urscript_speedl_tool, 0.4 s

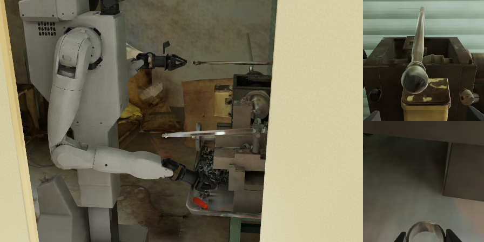R 137 918 1686, 91 42 4, 5 -1 -100, 28. L 12 470 2136, 99 1 -12, -12 -1 -99, 62. Camera 986, 0 34 94, 100 0 0

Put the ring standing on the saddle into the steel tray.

speedl(in_tool([0.036, -0.001, -0.071, -0.01, 0.00, 0.00]), a=5) # right
rq_move(103) # right
speedl(in_tool([0.000, 0.000, 0.000, 0.00, 0.00, 0.00]), a=5) # left
rq_move(76) # left
